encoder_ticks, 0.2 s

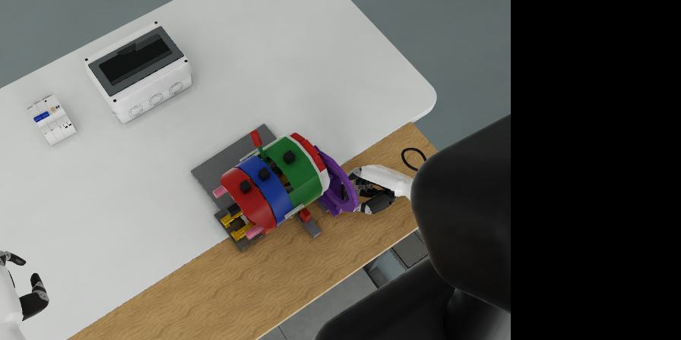R joints 2 -33 33 83 -78 -25 5, 317 -151 37, 0 98 -20, 97 5 23, 9, tips -108 120 150, -122 157 165, -106 114 121, -122 112 104, -143 110 95. L joints -25 80 -24 -98 65 35 -5, 414 409 289, 46 -64 -61, 88 24 41, 20, tips 48 116 186, 51 172 197, 52 125 145, 71 130 131, 93 133 126. Camera 27 244 1173, 36 -22 -91, -52 -85 0
2071,1677,2423,2997,1164,1767,2103,9,-108,120,150,-122,157,165,-106,114,121,-122,112,104,-143,110,95,1767,2961,1777,933,2786,2441,1987,20,48,116,186,51,172,197,52,125,145,71,130,131,93,133,126

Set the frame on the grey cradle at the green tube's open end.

2084,1682,2426,2984,1169,1777,2104,3,-109,120,150,-122,157,165,-106,114,121,-122,112,104,-143,110,95,1767,2961,1777,933,2786,2441,1987,25,48,116,186,51,172,197,52,125,145,71,130,131,93,133,126
